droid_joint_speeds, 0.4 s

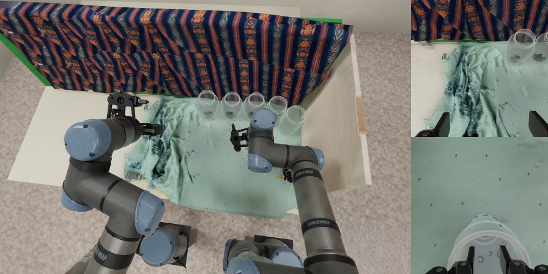R joints 89 -91 122 -121 -90 254, 428 -93 130, 0 0 -100, 97 26 0, 32. L joints 72 -127 111 -101 -81 -17, 371 283 433, 47 1 -88, 1 -100 0, 87. Camera 112 12 1097, 34 10 -93, 12 -99 -6

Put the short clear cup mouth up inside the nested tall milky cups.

[0.00, -0.01, -0.01, 0.02, 0.00, 0.00, 0.65, 0.00, 0.00, 0.00, 0.00, 0.00, 0.00, 0.00]
